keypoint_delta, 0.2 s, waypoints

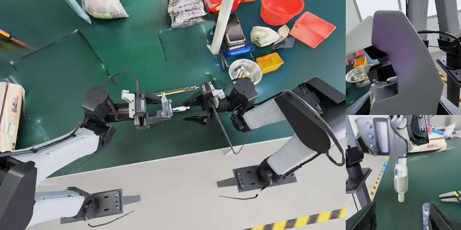R 26 553 248, -99 0 -17, -17 11 98, 52. L -34 494 226, 100 2 7, 6 16 -98, 54. Camera 700, -3 92 39, 100 3 0

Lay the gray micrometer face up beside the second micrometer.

R460498488499499499499499508 L500500500497494540502507460
